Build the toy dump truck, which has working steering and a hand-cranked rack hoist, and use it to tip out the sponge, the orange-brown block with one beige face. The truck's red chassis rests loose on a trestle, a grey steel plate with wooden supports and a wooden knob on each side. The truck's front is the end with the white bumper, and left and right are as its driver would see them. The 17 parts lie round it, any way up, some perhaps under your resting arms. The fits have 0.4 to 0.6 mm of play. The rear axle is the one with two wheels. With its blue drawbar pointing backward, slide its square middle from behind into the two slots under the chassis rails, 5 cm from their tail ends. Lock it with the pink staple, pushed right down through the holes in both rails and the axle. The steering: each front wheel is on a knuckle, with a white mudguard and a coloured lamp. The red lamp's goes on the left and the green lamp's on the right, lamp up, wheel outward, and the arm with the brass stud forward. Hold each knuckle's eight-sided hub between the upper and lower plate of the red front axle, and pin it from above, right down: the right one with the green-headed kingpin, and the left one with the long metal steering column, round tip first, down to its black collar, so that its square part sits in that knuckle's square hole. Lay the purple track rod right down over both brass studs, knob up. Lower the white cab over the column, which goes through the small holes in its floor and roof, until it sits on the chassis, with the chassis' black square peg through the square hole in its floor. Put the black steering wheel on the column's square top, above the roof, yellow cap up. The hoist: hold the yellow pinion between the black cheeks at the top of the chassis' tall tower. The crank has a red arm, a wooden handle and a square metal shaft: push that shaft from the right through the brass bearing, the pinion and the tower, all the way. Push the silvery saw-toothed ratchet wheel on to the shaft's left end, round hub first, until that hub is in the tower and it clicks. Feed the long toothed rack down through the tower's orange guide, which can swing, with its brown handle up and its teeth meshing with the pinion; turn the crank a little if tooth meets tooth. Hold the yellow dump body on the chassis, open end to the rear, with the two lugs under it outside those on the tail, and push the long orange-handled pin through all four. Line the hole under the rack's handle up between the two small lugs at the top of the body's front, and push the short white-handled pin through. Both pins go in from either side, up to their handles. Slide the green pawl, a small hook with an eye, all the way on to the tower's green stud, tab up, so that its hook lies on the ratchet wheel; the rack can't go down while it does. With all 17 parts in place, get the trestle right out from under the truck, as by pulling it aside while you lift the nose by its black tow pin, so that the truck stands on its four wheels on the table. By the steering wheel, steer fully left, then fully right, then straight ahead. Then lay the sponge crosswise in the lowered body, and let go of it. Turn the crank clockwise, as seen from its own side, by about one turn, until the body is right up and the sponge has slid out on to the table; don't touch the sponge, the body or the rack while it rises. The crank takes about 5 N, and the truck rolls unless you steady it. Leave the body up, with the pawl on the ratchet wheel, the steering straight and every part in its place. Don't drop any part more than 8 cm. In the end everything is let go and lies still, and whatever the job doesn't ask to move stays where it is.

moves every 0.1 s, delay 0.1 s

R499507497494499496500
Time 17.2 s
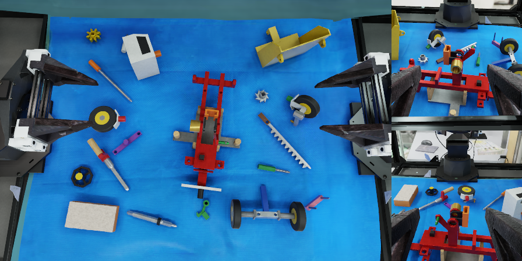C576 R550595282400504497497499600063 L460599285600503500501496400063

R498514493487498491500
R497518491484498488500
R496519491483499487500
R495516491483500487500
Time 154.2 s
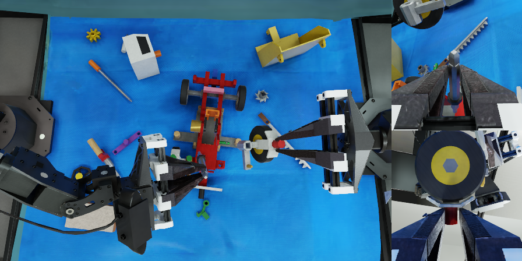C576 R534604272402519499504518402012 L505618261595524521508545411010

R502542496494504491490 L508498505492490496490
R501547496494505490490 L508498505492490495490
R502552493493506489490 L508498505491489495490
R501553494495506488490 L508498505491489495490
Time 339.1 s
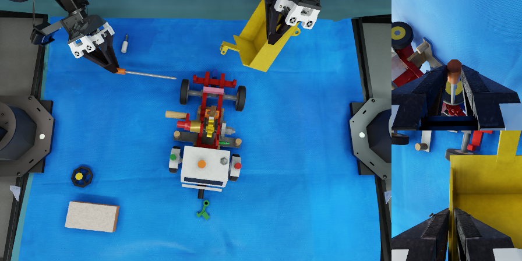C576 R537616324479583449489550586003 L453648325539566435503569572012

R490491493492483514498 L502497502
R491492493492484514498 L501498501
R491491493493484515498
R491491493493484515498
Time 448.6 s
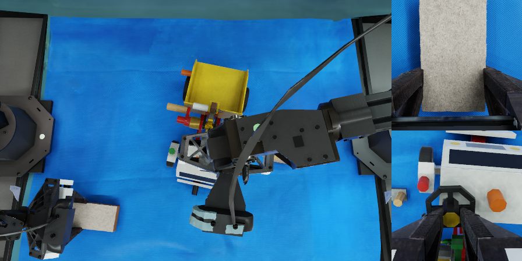C576 R516630267500600501401500511015 L437660238551586495490501400048

R501500501500500500514 L500485503499500499490
R501500501500500500511 L500471506498499498490
R500499501500500500508 L501472505497498498490
R499498500 L505474513494495498490
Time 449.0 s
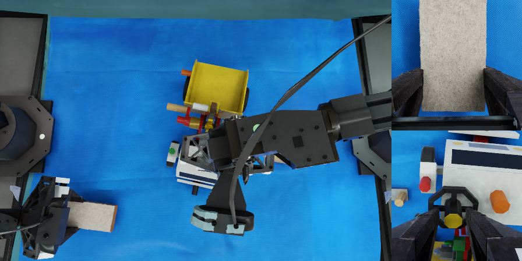C576 R516631267501600501401501511025 L437655239552585495489501401048

R499498500 L509473522493493497490
R499498500 L511471530492490496490
R499498500 L506483523495493497490
R499491500 L507486524495492497490
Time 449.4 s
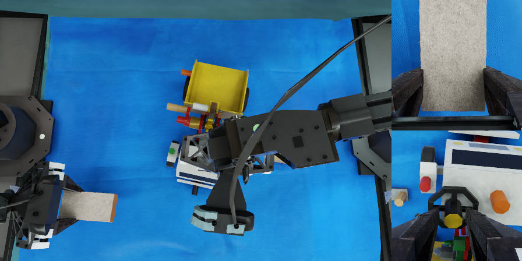C576 R516631267501600501401501511025 L440645245556582492495493400048

R499485499 L510484527495492496490
R499479499 L513480535495489495490
R498482498 L509487525497492497490
R497485487500497502500 L509488524498492498490
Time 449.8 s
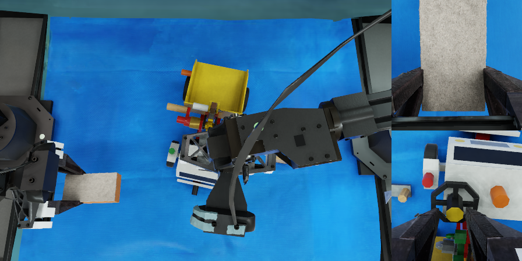C576 R516628267503600501401503511025 L444639254561579492504487401048

R496485475500495502500 L511486527498491497490
R495485466501493502500 L516481534498488496490
R497491472501494501500 L512486523498491497490
R496501470501495501500 L513485522499492498490
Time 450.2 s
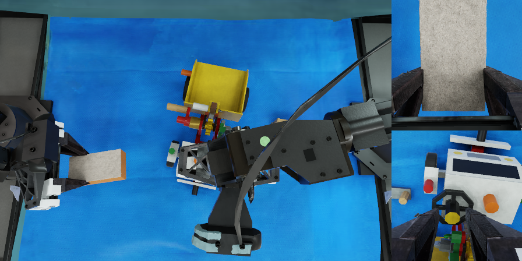C576 R516623260501600501400501506025 L448634263564576498514485402048

R493507466502495501500 L516482524500492498490
R492510459503494500500 L521479531500489498490
R495506468502495500500 L515485521499492498490
R493510471503498500509 L516486521500494500490
